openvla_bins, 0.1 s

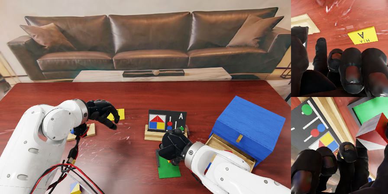R 95 218 589, 0 73 68, 38 63 -68, 27, tips -53 -135 168, -26 -167 161, -30 -151 102, -14 -149 95, -3 -130 70. L -112 105 606, 63 67 39, -1 -50 87, 23, tips -23 140 199, -9 161 188, -1 133 118, 2 131 100, 14 126 83. Camera 616, 0 -73 -68

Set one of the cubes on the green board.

126 127 132 128 135 134 23 128 128 128 128 128 128 128 128 128 128 128 128 128 128 128 128 128 128 128 128 128 71 128 128 128 128 128 128 128 128 128 128 128 128 128 128 128
